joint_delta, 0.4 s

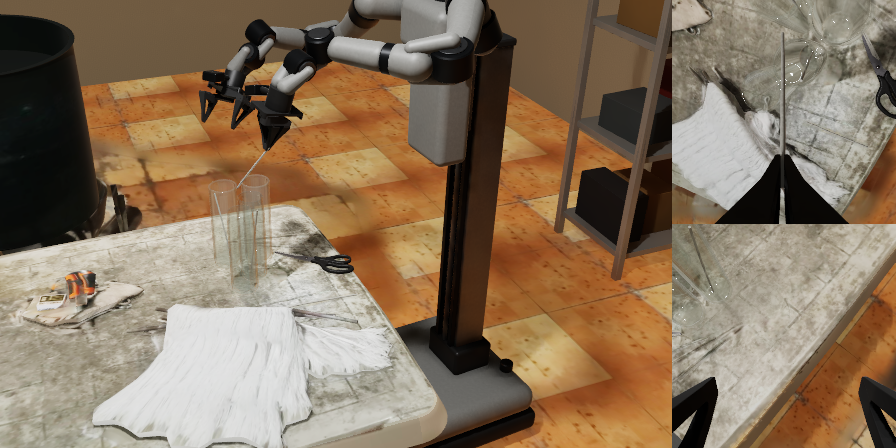R joints -5 53 5 -130 33 67 -30, 543 -239 275, 52 37 -77, 58 -81 0, 90. L joints -63 46 -55 -113 -3 61 -64, 551 126 359, 27 -9 -96, -95 -17 -25, 2. Torso joints 707. Base. Camera 1145 1702 1120, -38 -78 -50, -90 44 0

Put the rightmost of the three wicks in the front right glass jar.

R500500500500500500500501 L359423387518471537369498 B500500500
